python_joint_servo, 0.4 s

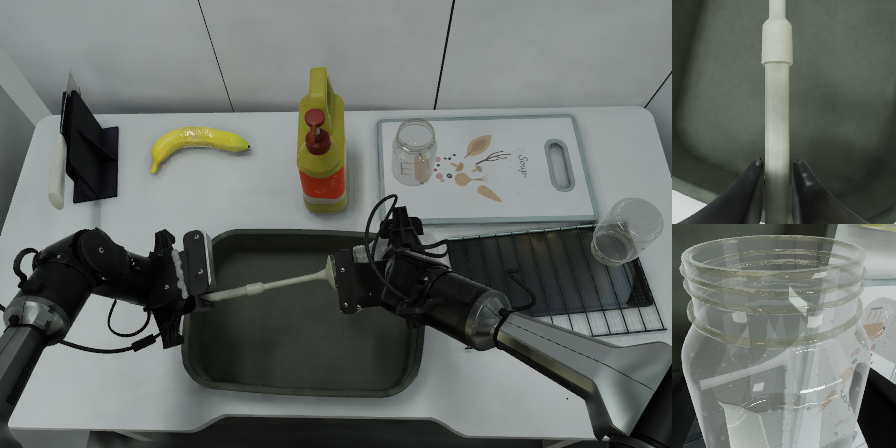R joints 53 103 -69 -35 48 -26, 316 -50 133, 51 -2 -86, 85 14 50, 77. L joints 1 79 -47 -27 55 93, 254 228 137, 15 -36 -92, -97 -22 -7, 15. Camera -5 0 869, 46 6 -89, 3 -100 -5
right.servo_j([0.926, 1.796, -1.205, -0.608, 0.840, -0.447])
right.gripper.move(0.077)
left.servo_j([0.022, 1.387, -0.813, -0.465, 0.968, 1.629])
left.gripper.move(0.015)

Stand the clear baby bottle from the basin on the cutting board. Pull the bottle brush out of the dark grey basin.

right.servo_j([0.707, 1.733, -1.100, -0.542, 0.554, -0.359])
right.gripper.move(0.055)
left.servo_j([-0.032, 1.337, -0.853, -0.328, 0.820, 1.411])
left.gripper.move(0.000)
